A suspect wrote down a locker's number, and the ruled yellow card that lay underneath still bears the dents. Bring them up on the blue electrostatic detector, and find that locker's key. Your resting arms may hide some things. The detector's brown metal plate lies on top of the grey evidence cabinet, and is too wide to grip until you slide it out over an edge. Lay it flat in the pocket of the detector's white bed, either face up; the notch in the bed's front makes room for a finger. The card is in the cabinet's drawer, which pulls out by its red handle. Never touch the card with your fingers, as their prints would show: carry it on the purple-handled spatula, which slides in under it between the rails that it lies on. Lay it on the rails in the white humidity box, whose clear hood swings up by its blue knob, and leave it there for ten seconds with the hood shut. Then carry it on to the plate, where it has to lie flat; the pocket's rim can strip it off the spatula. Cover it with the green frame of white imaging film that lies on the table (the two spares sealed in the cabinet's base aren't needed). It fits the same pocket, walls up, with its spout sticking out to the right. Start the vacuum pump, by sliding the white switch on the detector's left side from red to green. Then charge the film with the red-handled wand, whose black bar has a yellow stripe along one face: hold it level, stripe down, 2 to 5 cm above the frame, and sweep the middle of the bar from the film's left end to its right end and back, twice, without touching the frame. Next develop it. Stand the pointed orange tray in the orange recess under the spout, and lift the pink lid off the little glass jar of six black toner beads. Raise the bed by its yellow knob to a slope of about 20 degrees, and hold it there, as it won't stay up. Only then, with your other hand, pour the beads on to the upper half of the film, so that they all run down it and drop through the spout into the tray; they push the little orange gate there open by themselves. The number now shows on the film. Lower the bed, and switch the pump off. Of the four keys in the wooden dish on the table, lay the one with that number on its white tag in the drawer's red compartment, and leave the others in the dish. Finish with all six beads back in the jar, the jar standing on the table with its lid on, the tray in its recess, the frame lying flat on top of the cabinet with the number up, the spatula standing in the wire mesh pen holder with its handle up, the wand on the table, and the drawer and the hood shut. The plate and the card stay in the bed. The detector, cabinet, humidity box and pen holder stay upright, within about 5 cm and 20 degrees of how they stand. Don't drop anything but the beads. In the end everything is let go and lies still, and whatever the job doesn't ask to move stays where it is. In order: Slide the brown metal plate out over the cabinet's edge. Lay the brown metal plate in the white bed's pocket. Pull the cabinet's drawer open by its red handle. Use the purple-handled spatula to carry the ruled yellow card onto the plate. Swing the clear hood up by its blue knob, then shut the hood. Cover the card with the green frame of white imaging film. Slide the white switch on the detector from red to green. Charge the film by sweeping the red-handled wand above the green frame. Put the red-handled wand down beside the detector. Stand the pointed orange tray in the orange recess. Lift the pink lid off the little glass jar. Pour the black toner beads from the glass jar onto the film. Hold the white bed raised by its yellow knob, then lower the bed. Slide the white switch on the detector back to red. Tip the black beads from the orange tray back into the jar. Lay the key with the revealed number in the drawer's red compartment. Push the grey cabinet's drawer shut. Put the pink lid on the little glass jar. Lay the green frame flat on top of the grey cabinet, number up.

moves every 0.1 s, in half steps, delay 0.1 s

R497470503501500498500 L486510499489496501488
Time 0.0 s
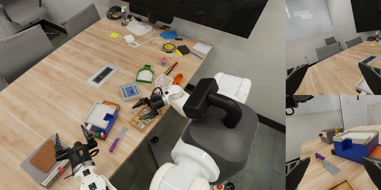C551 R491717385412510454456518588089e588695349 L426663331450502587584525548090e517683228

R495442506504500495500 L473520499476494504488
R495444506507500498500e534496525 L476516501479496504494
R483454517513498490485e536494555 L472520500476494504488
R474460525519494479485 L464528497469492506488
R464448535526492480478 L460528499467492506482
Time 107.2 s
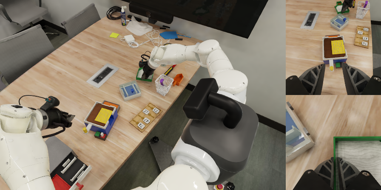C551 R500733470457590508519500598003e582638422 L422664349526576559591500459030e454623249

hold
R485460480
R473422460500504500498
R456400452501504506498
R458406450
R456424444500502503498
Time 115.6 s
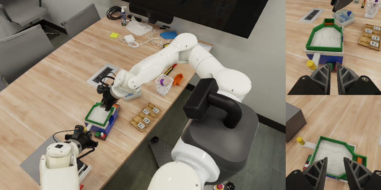C551 R448689383440579513508489599025e550627418 L437702347517564574597502476009e462639233

R542480544512488504500 L535570495507492495491
R542482547513490503500 L536572493507492495500
R545486549514492501500 L533564501505496497500
R548492552516494500500 L528560510504496495500
R550496553515494497500 L524556514505496497500
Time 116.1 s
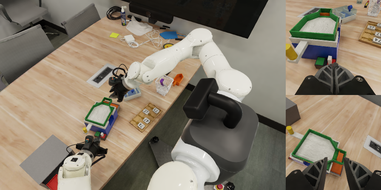C551 R459685396436575517499477597025e566624422 L444718348514559580598501482000e465644232

R529498531508496499500 L518538507
R529498531508498499505 L513528516
R541498541513496497505e548482501 L506526531
R548498555515496497500e560482499 L513534538
R531498535511496499500 L508524525
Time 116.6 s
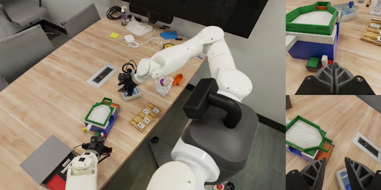C551 R470684407437574523495467594030e579622423 L447726353513557581599500484000e464650236

R534500535510498498500 L506516518e504522514
R543500545513496497500 L503516515e504522514
R548498555515496497500 L506516521
R532500534510498498500 L503510515
R532500534510498498500 L495504509
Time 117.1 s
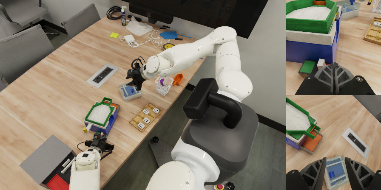C551 R480684418438572529492456590030e592622422 L448730358513557581599500484000e464655241

R543498545514496496500 L486502504
R550500556514498496500 L482500506
R531500535508500496500 L488498506
R534500535508500493500 L489498507
R540498545512496492500 L487498507
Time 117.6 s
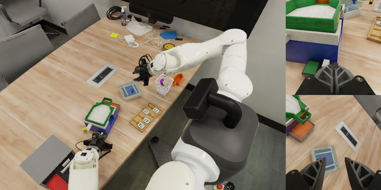C551 R489684428439571535488448585030e603623419 L446731359514557581599500484000e463655243

R550498556512498492500 L481498508
R534498538507500495500 L485498506
R534500540508500493500 L483496505
R542500550510498488500 L481496505
R550500559511500486500 L477496507
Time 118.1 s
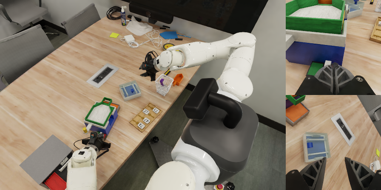C551 R499684439444572540481442579030e611624415 L443731360514557581599500483000e463656245

R533496539508500491500 L482498506
R533496539506500492500 L483498505
R542496550510498488500 L481498505
R552498560510500485500 L477496507
R533498539506500489500 L482496506
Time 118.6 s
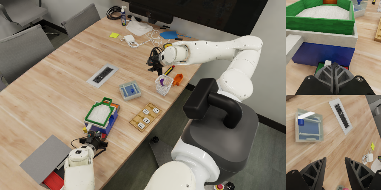C551 R510684450451575545473438574030e617626411 L440731362514557581599500483000e462656247

R533498539508500491500 L490496502
R542500547508498486500 L496498502
R553500558510500485500 L496498502
R534498540508500491500 L496496502
R535502539506500489500 L499490489
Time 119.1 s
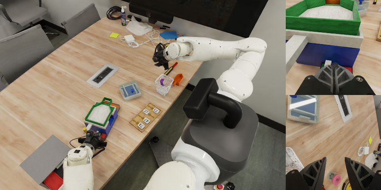C551 R520684461459576550465436569030e621627409 L439731362514557581599500483000e462656247

R544504548507498485500 L503482477
R553504558508500483500 L510480469
R548514555505498481500 L510472459
R548522552504498480500 L506464445
R542522547502498481500 L500464446
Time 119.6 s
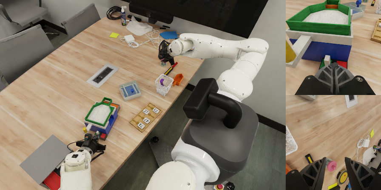C551 R531687473468579553454438564030e622626408 L439726354513557581599500484000e463652241

R539532541499496479500 L504480473
R539542541498494477500 L505494494
R532540534497494482500 L506498502
R530548530492496481500 L504500501
R529558528490494477500 L504500501
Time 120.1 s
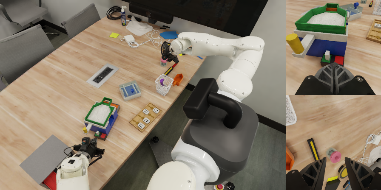C551 R540696483480584550440449562030e618626411 L438722349513557581599500484000e464649235

R527558527490494477500 L504500501
R528558525489494478500 L504500501
R527560527489494478500
R527556524489494478500
R517534514494496485500
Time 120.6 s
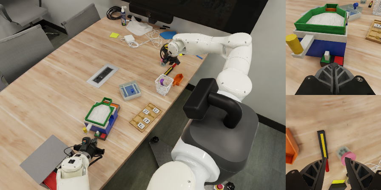C551 R546711489493591541428467561030e608625417 L439722349513557581599500484000e464649235

R514528511496498489500
R513530513496498489500
R513528513496498489500
R510522510496498492500
R508518509495498493500
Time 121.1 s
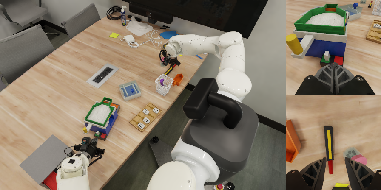C551 R549718492501593537423477560030e601626420 L439722349513557581599500484000e464649235

R507514508497498495500
R508510506499500494500
R506510505
R505510504498500496500
R503510505498498496500
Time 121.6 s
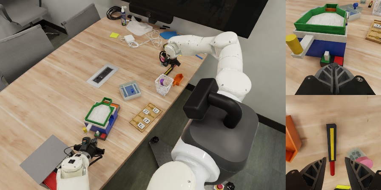C551 R550722493505594535422482559030e597627421 L439722349513557581599500484000e464649235

R503508505498498496500
R505504504
hold
hold
hold
